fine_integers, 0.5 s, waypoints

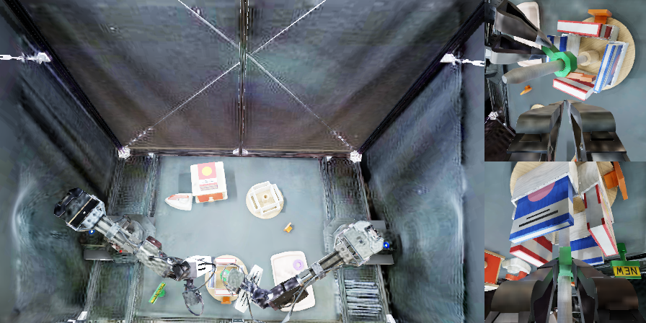R -171 15 163, 30 58 -76, -89 46 1, 12. L -118 94 201, 11 -56 -82, -13 81 -57, 0. Camera -224 9 1256, 44 -1 -90, 1 -100 2
-17103,1476,16260,-12914,21356,4872,1163,-11790,9439,20057,-2378,29284,-9086,0

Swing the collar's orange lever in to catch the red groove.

-17103,1476,16260,-12912,21355,4875,0,-11904,8750,17411,-2567,29295,-9275,0
